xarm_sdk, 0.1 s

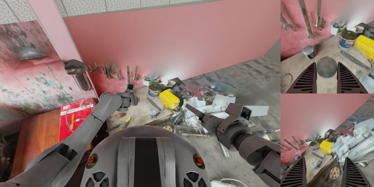R 340 -260 343, 77 3 -63, -28 -88 -38, 119. L 573 71 144, 63 -11 -77, -18 -98 -1, 66. Base. Camera 51 25 826, 64 0 -77, 0 -100 0
right.set_servo_cartesian([340.2, -260.1, 343.1, -149.0, -42.3, -39.8])
right.set_gripper_position(844)
left.set_servo_cartesian([572.8, 70.5, 144.2, -179.5, -39.7, -10.7])
left.set_gripper_position(467)
base.move(0.0, 0.0, 0.0)

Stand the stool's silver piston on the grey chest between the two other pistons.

right.set_servo_cartesian([340.2, -260.1, 343.3, -148.9, -42.3, -39.8])
left.set_servo_cartesian([595.3, 41.7, 109.8, -179.7, -39.8, -13.1])
left.set_gripper_position(431)
base.move(-0.1, 0.0, 0.0)
